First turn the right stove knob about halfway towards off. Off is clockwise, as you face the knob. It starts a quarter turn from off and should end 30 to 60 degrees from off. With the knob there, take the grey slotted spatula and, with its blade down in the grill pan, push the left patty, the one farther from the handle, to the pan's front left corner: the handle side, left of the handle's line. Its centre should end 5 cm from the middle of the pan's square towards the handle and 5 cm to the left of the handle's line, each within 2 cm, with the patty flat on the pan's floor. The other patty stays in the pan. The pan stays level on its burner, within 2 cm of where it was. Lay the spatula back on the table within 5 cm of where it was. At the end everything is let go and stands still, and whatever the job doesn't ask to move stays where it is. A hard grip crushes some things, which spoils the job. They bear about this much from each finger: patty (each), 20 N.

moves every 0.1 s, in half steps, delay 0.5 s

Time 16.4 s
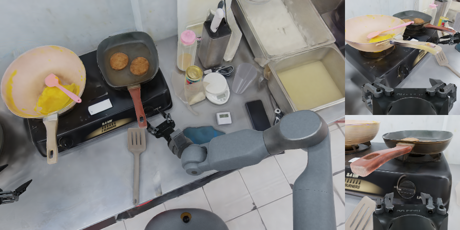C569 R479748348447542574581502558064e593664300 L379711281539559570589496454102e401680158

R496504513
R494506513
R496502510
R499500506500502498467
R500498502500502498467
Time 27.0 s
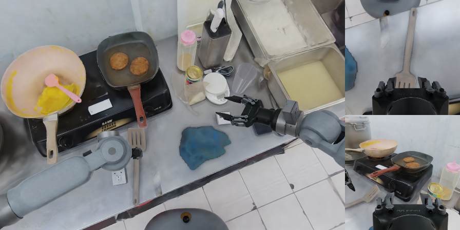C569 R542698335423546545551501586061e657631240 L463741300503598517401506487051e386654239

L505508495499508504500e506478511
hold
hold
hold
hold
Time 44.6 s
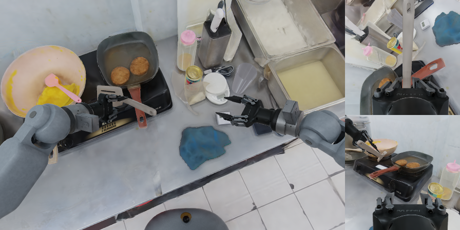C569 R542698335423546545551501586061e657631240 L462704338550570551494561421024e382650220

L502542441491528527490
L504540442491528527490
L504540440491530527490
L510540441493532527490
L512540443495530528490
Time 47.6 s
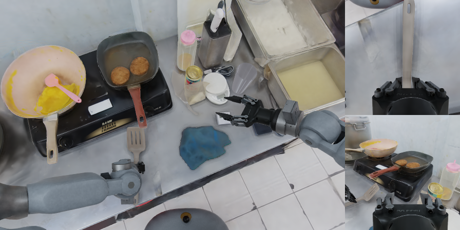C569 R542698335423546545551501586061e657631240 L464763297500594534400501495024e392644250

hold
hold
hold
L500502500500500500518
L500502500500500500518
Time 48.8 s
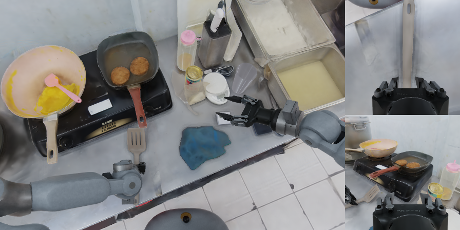C569 R542698335423546545551501586061e657631240 L464765297499594534400501495040e392645251

L502434500492500501522
L503422496484500499506
L503410509482500499500
L497414506478500498500
L498446514488500498500
L498482514
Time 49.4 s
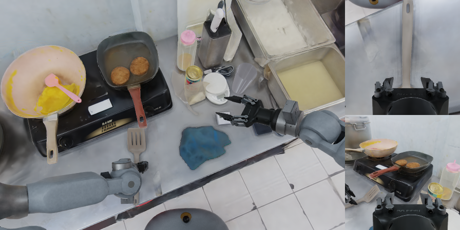C569 R542698335423546545551501586061e657631240 L464759296499595530400500495070e392642248

hold
hold
hold
hold
hold
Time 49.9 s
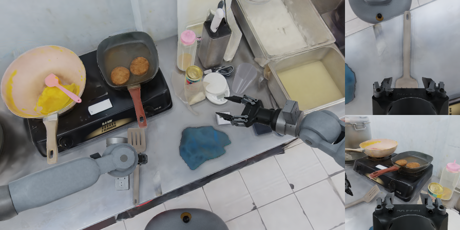C569 R542698335423546545551501586061e657631240 L464743297500598517400501495071e391636243

hold
hold
hold
hold
hold
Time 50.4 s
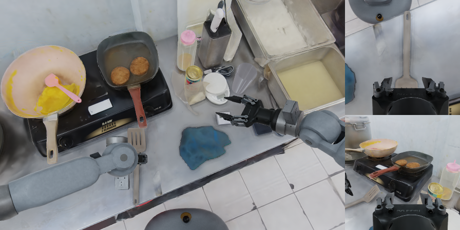C569 R542698335423546545551501586061e657631240 L464743297500599517400501495071e391636244

hold
hold
hold
hold
hold
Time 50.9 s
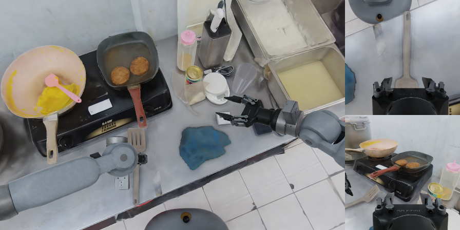C569 R542698335423546545551501586061e657631240 L464743297500599517400501495071e391636244

done
